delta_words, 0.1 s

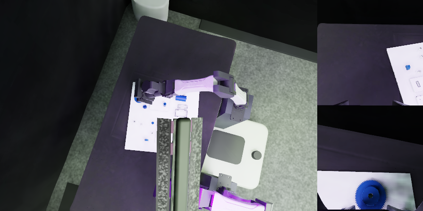R -73 1295 318, -69 72 5, 7 -1 100, 53. L 21 1126 -110, -71 68 21, 28 0 96, 73. Camera 1338, 1 98 20, 100 -1 0

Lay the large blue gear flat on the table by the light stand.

R left 13 down 2 tipleft 1 L right 0
